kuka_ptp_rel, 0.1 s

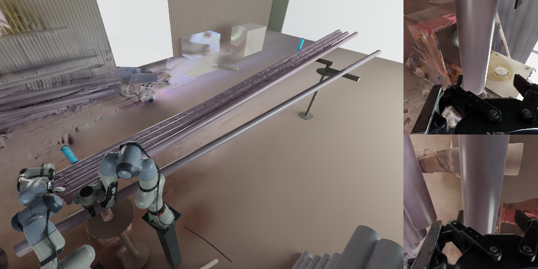R joints 12 -5 25 -156 -42 170 3, 364 20 -105, 37 8 -93, -90 28 -34, 88. L joints -9 48 -14 -69 34 67 -86, 553 231 -69, -54 59 -60, -64 17 75, 88. Camera -697 109 1242, 44 -60 -67, -81 -59 0

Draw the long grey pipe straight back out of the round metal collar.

R: PTP_REL {A1 -0.03, A2 0.05, A3 -0.01, A4 0.03, A5 -0.07, A6 0.02, A7 0.04}
L: PTP_REL {A1 0.00, A2 0.18, A3 0.05, A4 0.33, A5 -0.14, A6 -0.20, A7 -0.07}
L: GRIP(88.0)
